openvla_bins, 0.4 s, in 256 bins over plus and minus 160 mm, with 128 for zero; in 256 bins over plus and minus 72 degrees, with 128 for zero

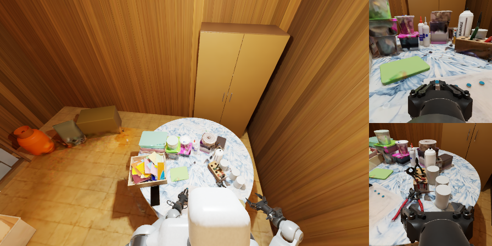R 497 546 1059, -29 -14 95, 93 -28 24, 89. L 25 584 1255, 35 -33 88, 92 29 -26, 12. Camera 1334, 1 -69 -72

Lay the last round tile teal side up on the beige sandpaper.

128 128 128 128 128 128 255 133 135 127 128 133 133 17
